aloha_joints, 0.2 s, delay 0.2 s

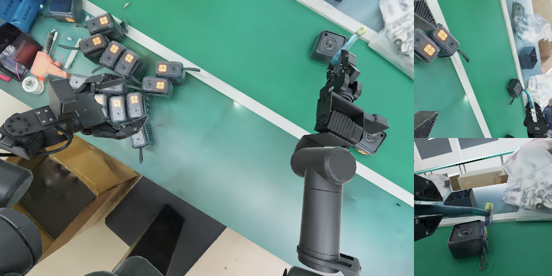R joints -47 -5 48 -58 -135 -18 -19, 720 23 154, 83 35 -44, -47 1 -88, 21. L joints 56 7 46 -161 24 49 -35, 263 329 221, 78 -22 -59, -26 -97 2, 108. Camera 296 127 749, 1 2 -100, 69 -72 -1
[0.973, 0.126, 0.802, -2.804, 0.413, 0.857, -0.607, 1.00, -0.813, -0.093, 0.845, -1.016, -2.360, -0.308, -0.330, 0.19]

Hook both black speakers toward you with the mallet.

[0.973, 0.126, 0.802, -2.804, 0.413, 0.857, -0.607, 1.00, -0.816, -0.112, 0.945, -1.091, -2.430, -0.401, -0.318, 0.00]
